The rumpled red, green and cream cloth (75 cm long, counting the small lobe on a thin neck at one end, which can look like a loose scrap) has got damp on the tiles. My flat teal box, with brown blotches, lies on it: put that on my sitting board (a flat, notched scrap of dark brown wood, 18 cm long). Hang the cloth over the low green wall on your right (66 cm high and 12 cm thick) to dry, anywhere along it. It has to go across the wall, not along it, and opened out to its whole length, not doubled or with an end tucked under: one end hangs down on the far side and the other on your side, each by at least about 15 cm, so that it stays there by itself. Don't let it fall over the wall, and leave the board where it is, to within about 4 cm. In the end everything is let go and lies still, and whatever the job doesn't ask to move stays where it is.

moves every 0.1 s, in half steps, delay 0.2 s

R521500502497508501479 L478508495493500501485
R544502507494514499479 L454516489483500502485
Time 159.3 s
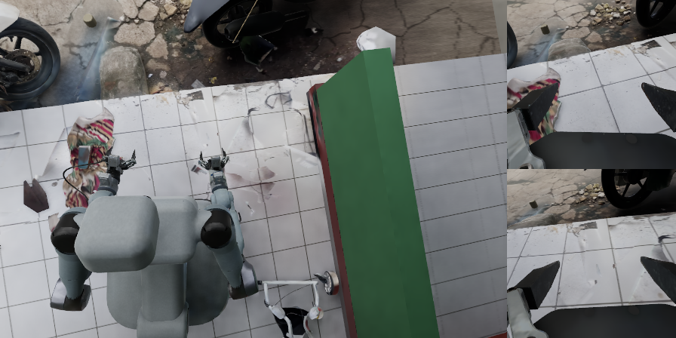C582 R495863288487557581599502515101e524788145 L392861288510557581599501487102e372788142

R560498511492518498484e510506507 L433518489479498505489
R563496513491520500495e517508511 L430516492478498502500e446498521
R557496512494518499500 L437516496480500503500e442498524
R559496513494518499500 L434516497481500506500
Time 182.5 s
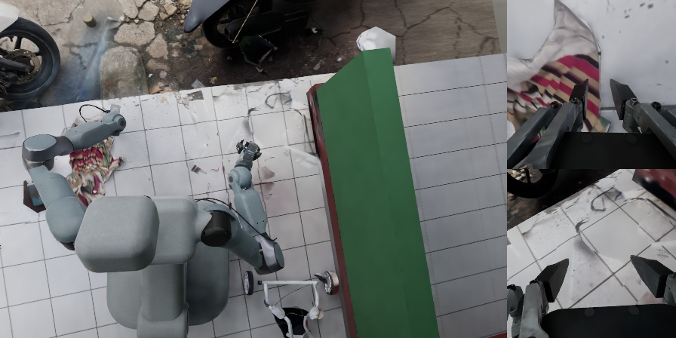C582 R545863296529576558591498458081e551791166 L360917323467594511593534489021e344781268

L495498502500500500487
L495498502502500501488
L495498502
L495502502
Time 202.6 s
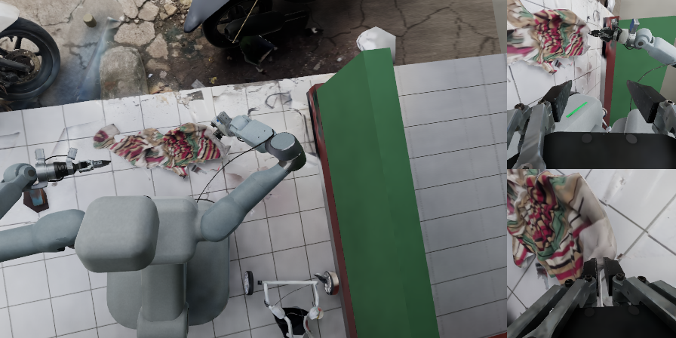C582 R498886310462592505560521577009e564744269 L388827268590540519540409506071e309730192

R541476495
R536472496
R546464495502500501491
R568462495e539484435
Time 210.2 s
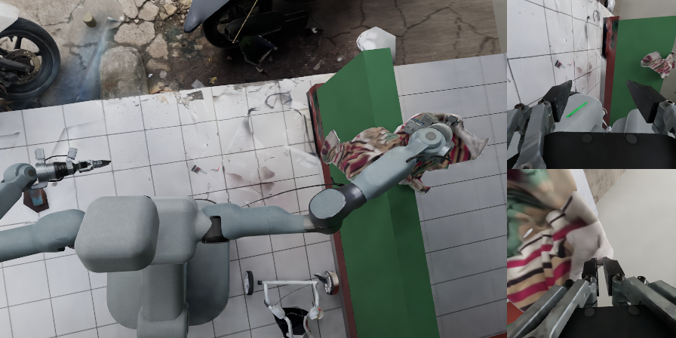C582 R711729299580547536507432573009e577700223 L388827268590540519540409506071e309730192

R499494502
R499494502
R499496502
R499496502
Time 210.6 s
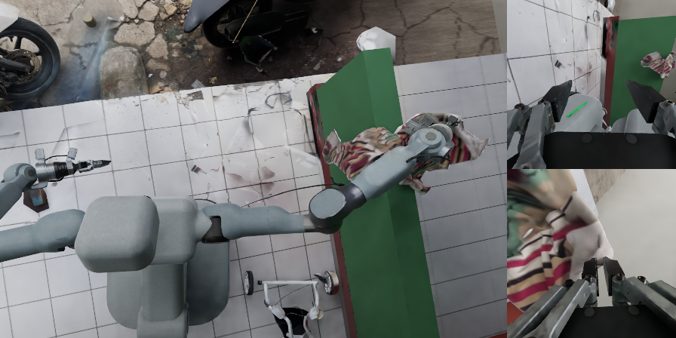C582 R711729299580547537507432573009e577700223 L388827268590540519540409506071e309730192

hold
hold
hold
hold
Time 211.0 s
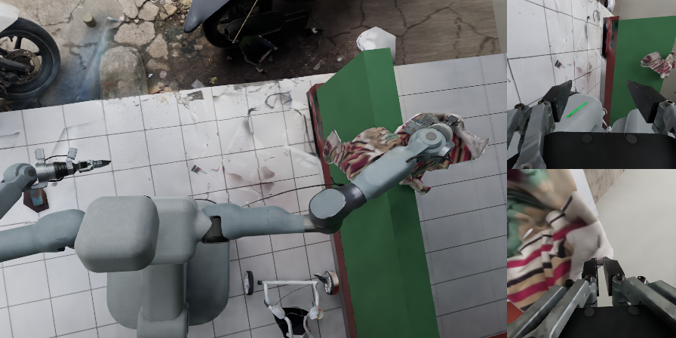C582 R711728299580547537507432573009e577700222 L388827268590540519540409506071e309730192

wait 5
R489500499
R483500498500498500491
R479504498
R488506498
R489504499499498502491
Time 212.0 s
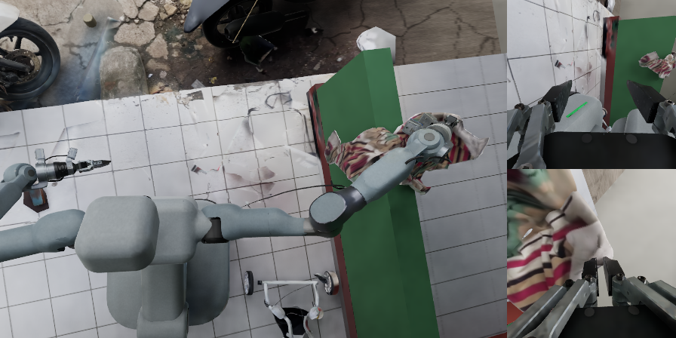C582 R709728299580547537506431572009e576698219 L388827268590540519540409506071e309730192

R488504496500498500491
R484502496500498500491
R483506498
R488504498499498502491
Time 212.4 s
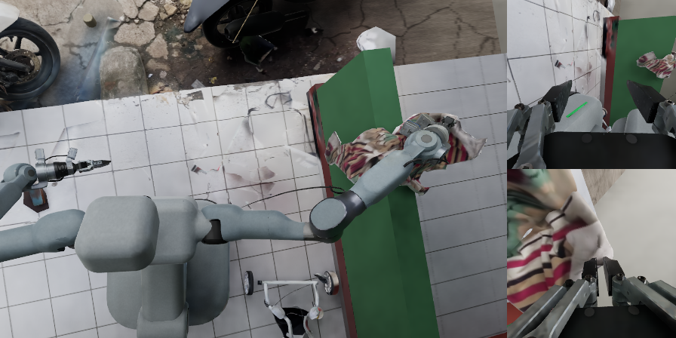C582 R707728299580547538505431572009e576697216 L388827268590540519540409506071e309730192

R495504497
hold
hold
hold
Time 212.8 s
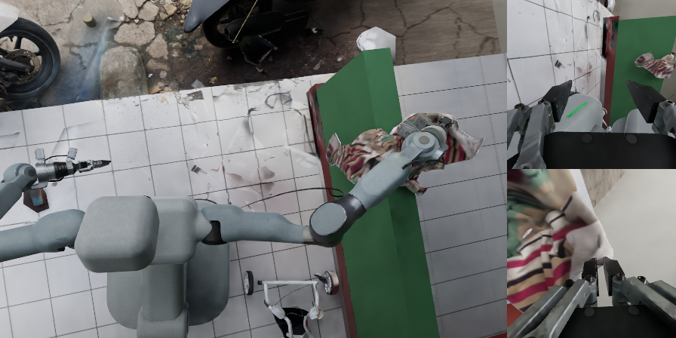C582 R705728299579547539505431572009e576696213 L388827268590540519540409506071e309730192

hold
hold
hold
hold
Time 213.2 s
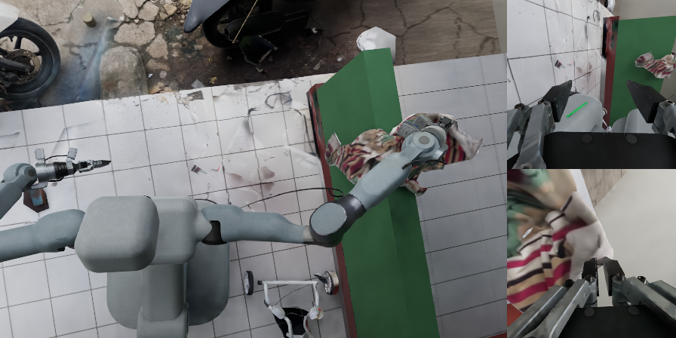C582 R705728299579547539505431573009e576696214 L388827268590540519540409506071e309730192

R496500500498500504491
R491502500498500508491
R489498499500500513491
R488496498499500515491
R488496498499500515491
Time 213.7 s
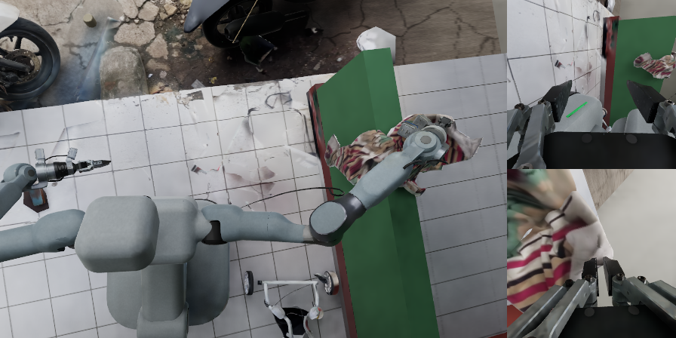C582 R703729298576552539509433574009e575696215 L388827268590540519540409506071e309730192

R486500497499500515491
R492502498499502511491
R492502498499502511491
R488504498497500514491
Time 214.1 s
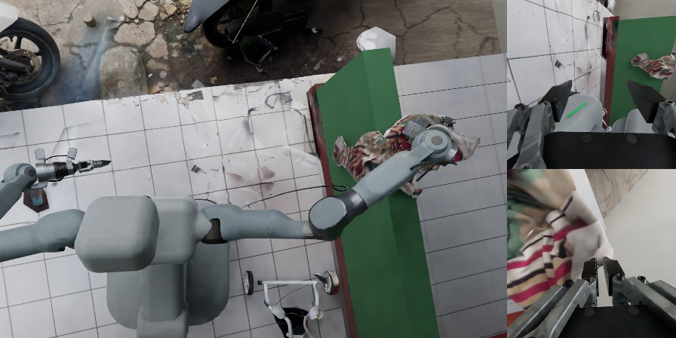C582 R700728298571559538514434574009e575696218 L388827268590540519540409506071e309730192

R490502497499500511491
hold
R500506500
R499506502
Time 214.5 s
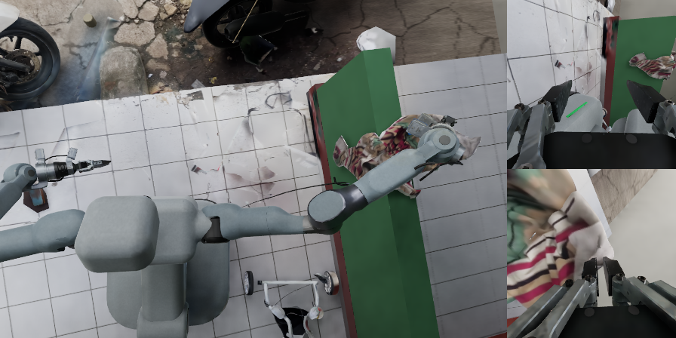C582 R699728297567564538519436575009e575696222 L388827268590540519540409506071e309730192

R499506502
R497504501
R499504502
hold
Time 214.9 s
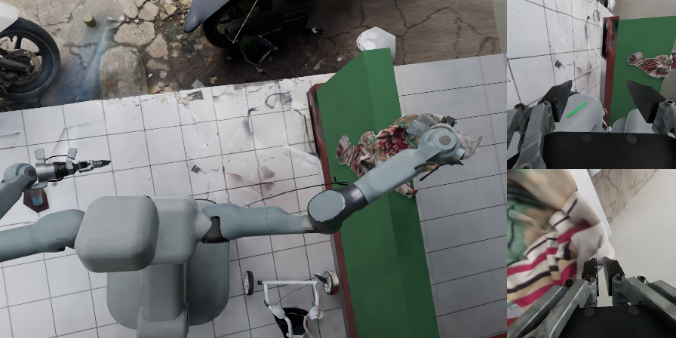C582 R699728298567564538519436575009e575696223 L388827268590540519540409506071e309730192

hold
hold
hold
hold
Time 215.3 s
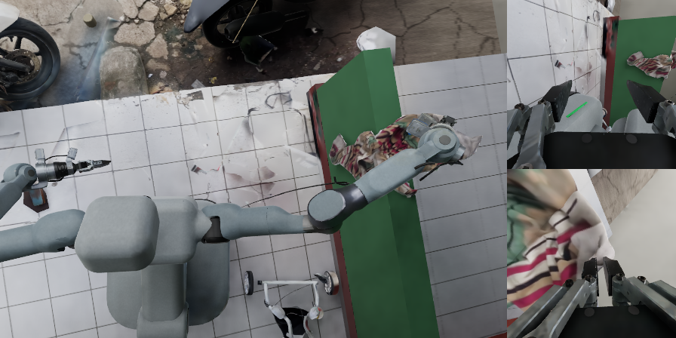C582 R699728298567565538519436575009e575697223 L388827268590540519540409506071e309730192

hold
hold
hold
hold
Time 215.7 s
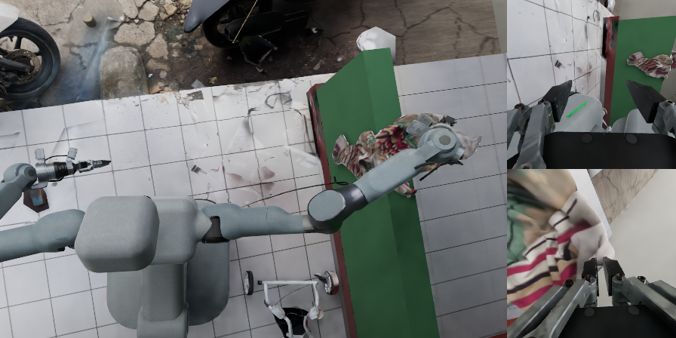C582 R699728298566565538520436575009e575697223 L388827268590540519540409506071e309730192

hold
hold
hold
hold
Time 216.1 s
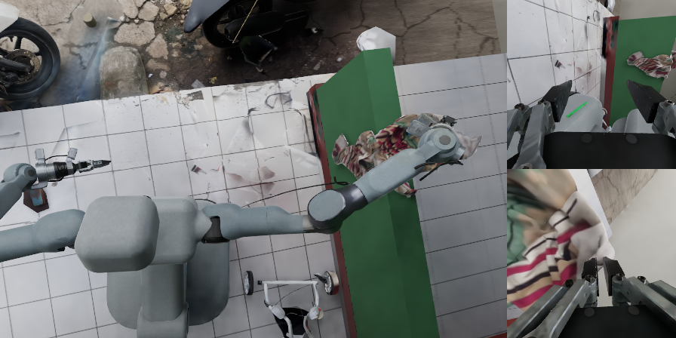C582 R699728298566565538520436575009e575697223 L388827268590540519540409506071e309730192

hold
hold
R500498500500500500532
R500496500500500500532
R498494499500500500526
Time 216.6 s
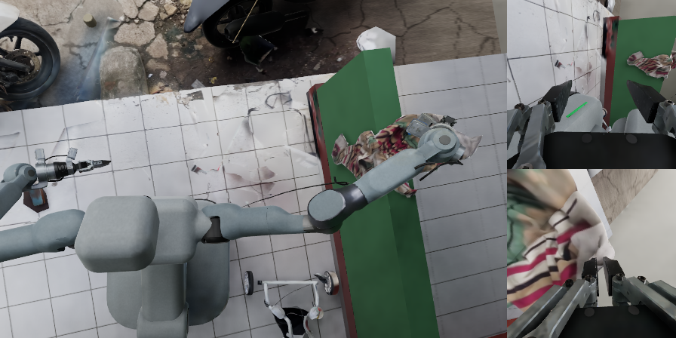C582 R699728298566565538520436575011e575697223 L388827268590540519540409506071e309730192

R498490499500500500509
R485468494
R473444488
R450418483503506499500
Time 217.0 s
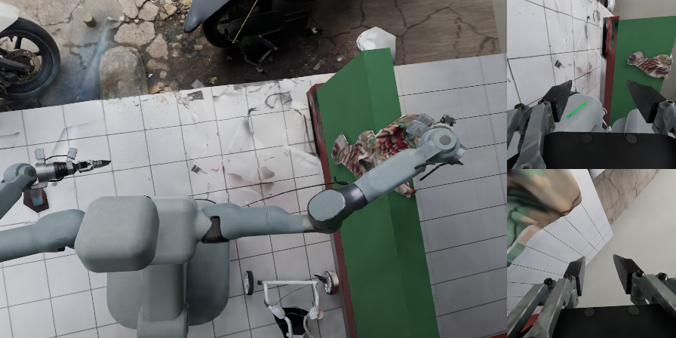C582 R698728297566566537520437575038e575696222 L388827268590540519540409506071e309730192

R435414477504512502500
R421416478503520506500
R416424478504528509500
R415426482504530509500
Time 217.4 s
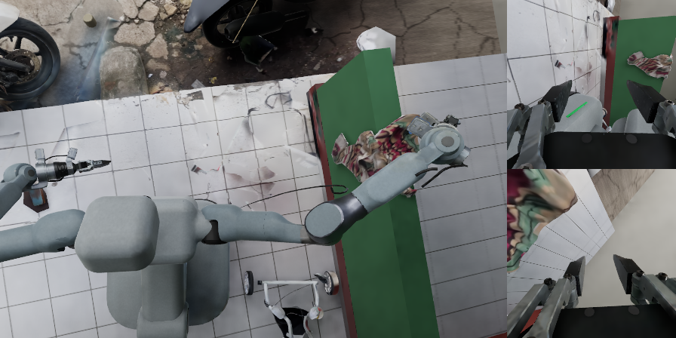C582 R687714293567566533527437573038e570688215 L388827268590540519540409506071e309730192

R413424481505530507500
R449452489503518504500
R485480499
hold
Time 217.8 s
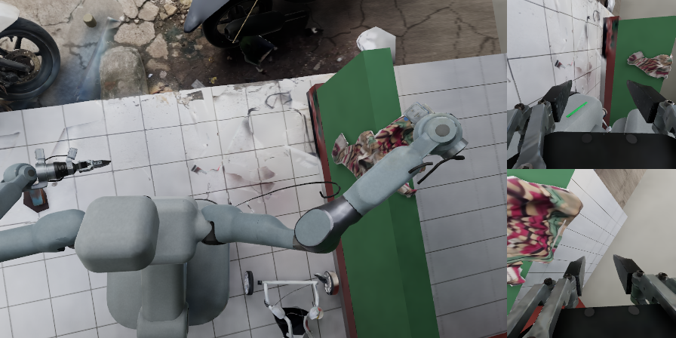C582 R671700289568570521545437563038e563678213 L388827268590540519540409506071e309730192

R501496498
R500496500
R500496500
R500496500
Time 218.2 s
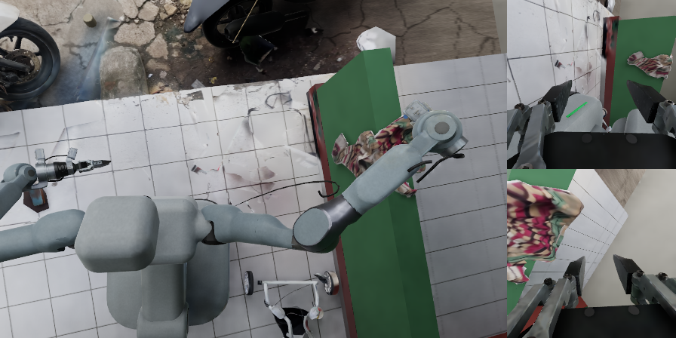C582 R670700288568570520546437563038e562677214 L388827268590540519540409506071e309730192

R500496500
hold
hold
hold
